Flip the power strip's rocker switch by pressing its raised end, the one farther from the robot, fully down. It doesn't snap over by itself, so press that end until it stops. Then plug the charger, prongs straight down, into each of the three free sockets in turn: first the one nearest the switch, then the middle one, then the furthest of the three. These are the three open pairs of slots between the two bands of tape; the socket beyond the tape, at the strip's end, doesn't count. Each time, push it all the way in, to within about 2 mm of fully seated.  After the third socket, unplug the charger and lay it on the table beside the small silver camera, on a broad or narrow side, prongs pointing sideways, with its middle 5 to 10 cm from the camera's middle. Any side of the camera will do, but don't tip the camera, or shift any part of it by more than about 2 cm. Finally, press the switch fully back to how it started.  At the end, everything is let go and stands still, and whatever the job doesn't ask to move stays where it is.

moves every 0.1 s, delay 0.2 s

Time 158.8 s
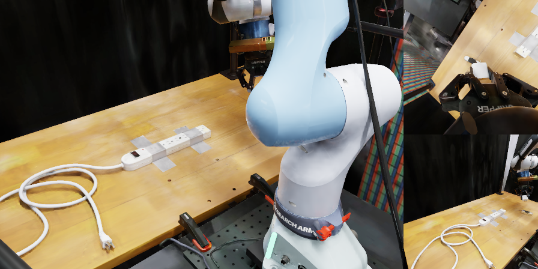C534 R545650524512591459405523523043e535521452

R526523515475487514490
R523526515475487514490
R521529514475487514490
R518535514482490510490
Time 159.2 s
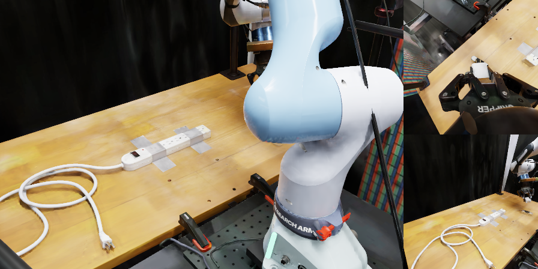C534 R553655526509579440401516506043e539538465

R516537513488493507490
R514533511493495504490
R511521509496497503490
R508514508498497503490
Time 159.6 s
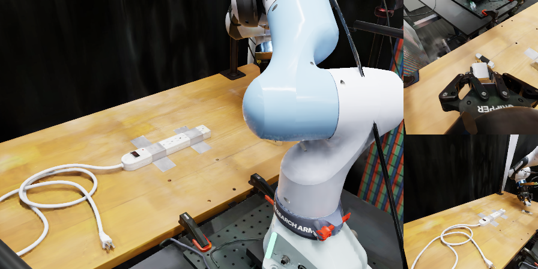C534 R558665528508568427400508496043e543559475

R507509506499498503490
R506507504499498503490
R506506502498499502490
R506504501498499502490
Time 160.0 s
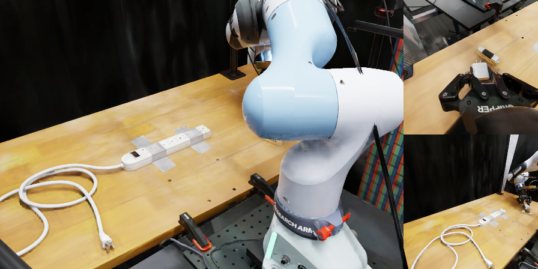C534 R559672530509567427400507494043e544569477

R506505501498499502490
R506505501
R505505501
R505504500
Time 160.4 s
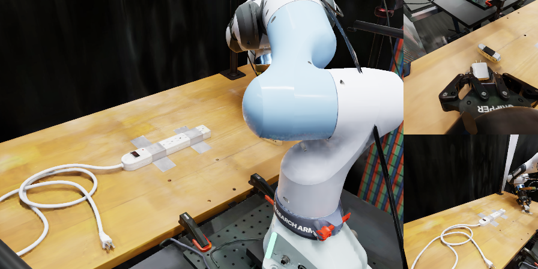C534 R559675530509567427400507494043e544572477

R505501500
R505499500
R505499500
R505499500
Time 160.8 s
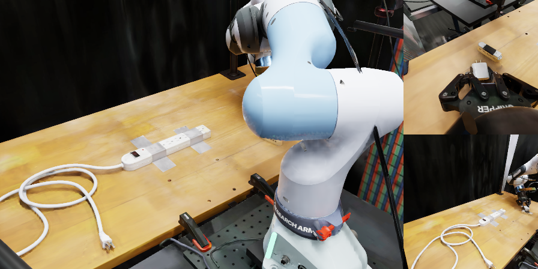C534 R559677530510567426400507494043e545574477

R505499500
R505500500
R505499500
R504499500
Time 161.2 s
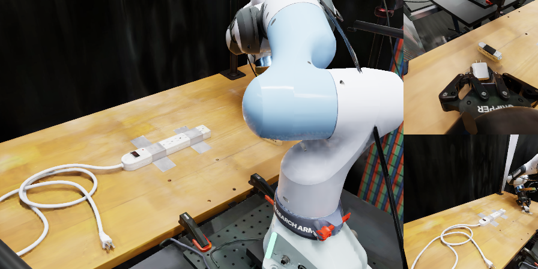C534 R559677530509567426400507494043e545574477

R503499500
R502499500
R502499499
R502499499
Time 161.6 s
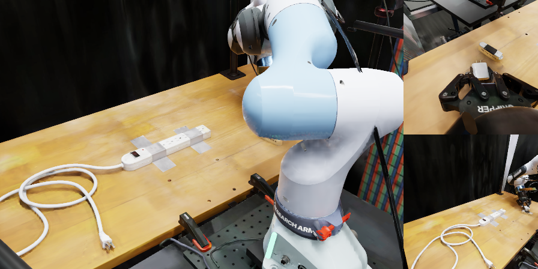C534 R560677530509567426400506494043e546575477

R502499499
R502499499
R502499499
hold
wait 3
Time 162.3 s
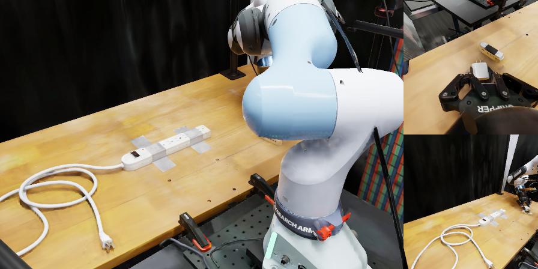C534 R560677530509566426400506493043e546575477

hold
hold
R499499500500500500520
R500499500500500500520
R500499501500500500520
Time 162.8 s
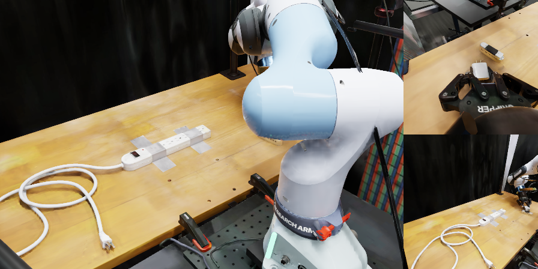C534 R560677530509566426400505493043e546575477

R500499501500500500512
hold
hold
hold
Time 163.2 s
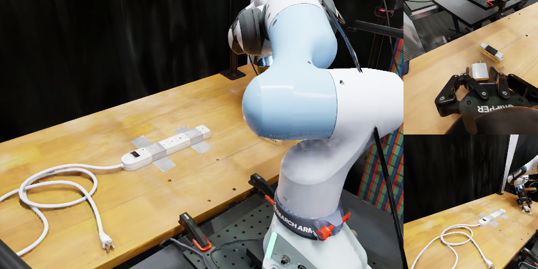C534 R560676530509566425400505493063e546575477

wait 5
R499494502
R499487504
R499476507
R499467509
R491463504504498502500
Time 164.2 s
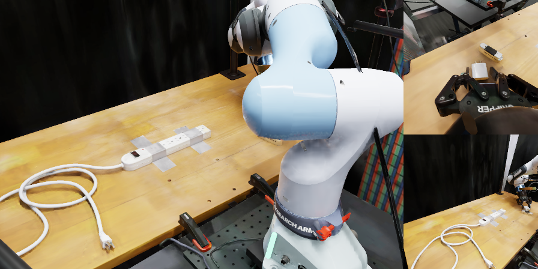C534 R560675531509566425400505493063e546575477

R488468499506497502500
R476465489509495504500
R466469479511493504460
R458471470512492505460
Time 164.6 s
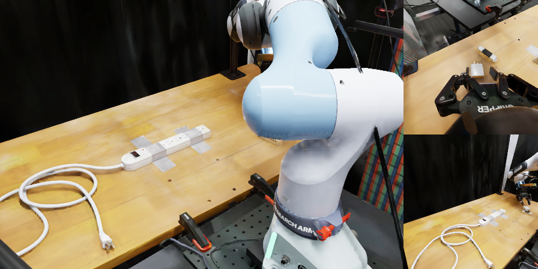C534 R558667534509569428400504492063e545570477

R455473462513492505460
R466478461510494504460
R468481459510494504462
R468484459510495504472
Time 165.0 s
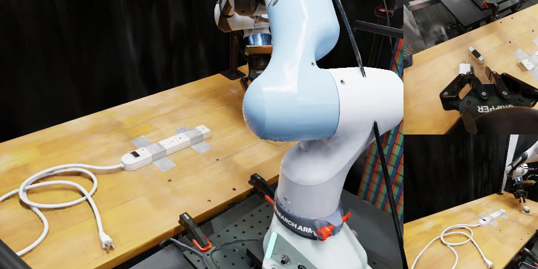C534 R547661533510577437401500485033e540550472

R464486459512494505482
R471488464510495504493
R469488464510495503500
R467488464511495503500
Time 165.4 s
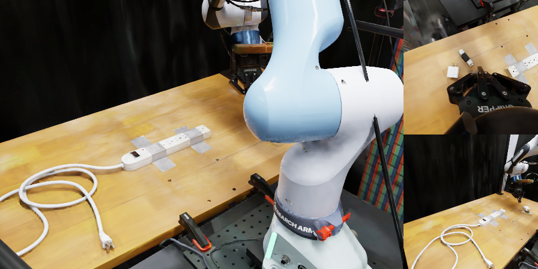C534 R536657527510583445402498478000e536535464

R463489464512495504500
R470490467510497503500
R469490466510497503500
R468491466511498503500
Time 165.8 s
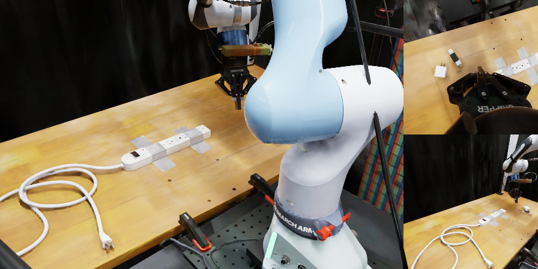C534 R525655521510588453404496471000e534526456

R464491465512498504500
R470492468510499503500
R469492467510499503500
R467493467511499504500
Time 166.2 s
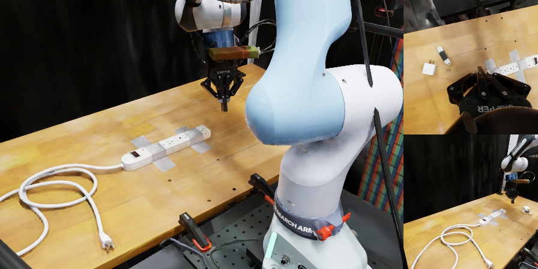C534 R514653516509592462407495465000e532519449

R463494466512499504500
R470495469510500504500
R469495468510500504500
R468495468510500505500
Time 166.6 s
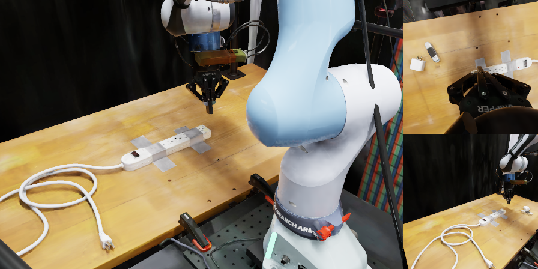C534 R503652511508595471409495459000e530514442

R465496466511499505500
R472496469509500504500
R471497468510500504500
R470498469511500505500
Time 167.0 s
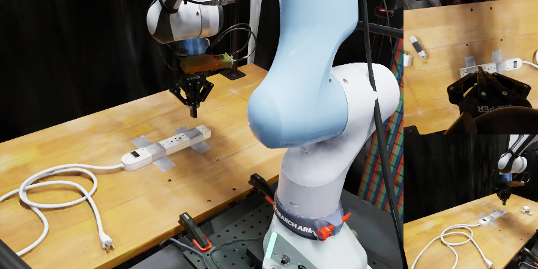C534 R492652505506598479412495454000e529511437

R467500468512499505500
R475499471509500504500
R475501471510499504500
R474503472511499504500
